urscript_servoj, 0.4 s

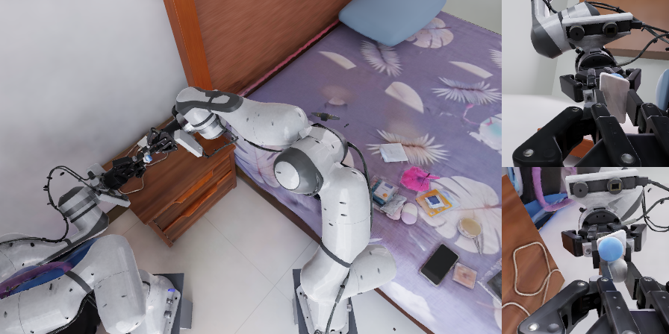R joints 13 37 34 -93 59 130 -17, 460 313 263, -33 84 -43, -5 43 90, 22. L joints -66 -75 114 -140 -39 114 47, 438 329 250, 35 -84 41, 16 -38 -91, 29. Camera -141 -49 1135, 51 -1 -86, -3 -100 -1
servoj([0.2235, 0.6386, 0.5939, -1.6168, 1.0343, 2.2648, -0.2905]) # right
rq_move(190) # right
servoj([-1.1519, -1.3034, 1.9945, -2.4363, -0.6753, 1.9864, 0.8207]) # left
rq_move(173) # left

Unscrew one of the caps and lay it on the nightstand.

servoj([0.1966, 0.6367, 0.6209, -1.6164, 1.0121, 2.2527, -1.0073]) # right
rq_move(254) # right
servoj([-1.1471, -1.3033, 1.9907, -2.4393, -0.6779, 1.9802, 0.8194]) # left
rq_move(254) # left
